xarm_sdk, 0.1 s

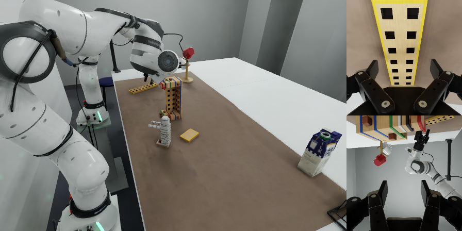R 421 7 354, 26 90 -35, -96 28 0, 55. L 427 583 42, -39 -17 -90, 38 -92 1, 87. Camera 146 -903 647, 28 80 -53, 95 -33 0
right.set_servo_cartesian([420.9, 6.6, 354.3, 179.5, 69.8, -106.7])
right.set_gripper_position(531)
left.set_servo_cartesian([427.4, 582.9, 42.0, 179.5, 25.3, 22.3])
left.set_gripper_position(841)

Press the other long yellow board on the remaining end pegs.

right.set_gripper_position(535)
left.set_servo_cartesian([421.5, 585.0, 37.5, 180.2, 26.2, 23.7])
